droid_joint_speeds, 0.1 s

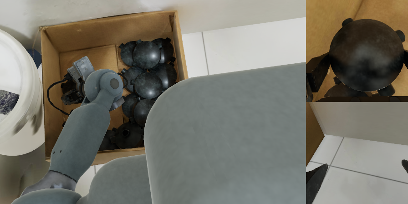R joints -120 48 42 113 33 -1 -6, 309 -335 237, 79 21 -57, 26 -97 1, 101. L joints 60 -72 0 -83 -69 28 -71, 403 269 59, 27 38 -88, 48 -85 -22, 90. Camera 36 73 1245, 24 -3 -97, -14 -99 0

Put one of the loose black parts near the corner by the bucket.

[0.00, 0.00, 0.00, 0.00, 0.00, 0.00, 0.00, 0.00, -0.08, 0.03, 0.20, 0.05, 0.25, -0.13, 0.41, 0.28]
